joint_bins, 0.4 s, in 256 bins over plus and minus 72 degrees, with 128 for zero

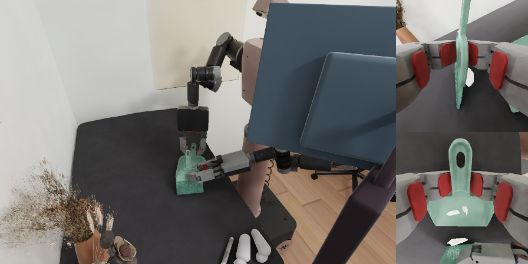R joints -47 123 -156 68 28 -108 12, 352 -42 26, 4 7 -100, -91 42 0, 23. L joints -44 -98 139 -101 125 32 -74, 436 130 72, 94 -23 -25, -31 -87 -38, 11. Camera 639 814 784, -28 -78 -56, -94 34 0

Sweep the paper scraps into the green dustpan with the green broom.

128 128 128 128 128 128 128 54 129 123 134 137 135 131 127 25
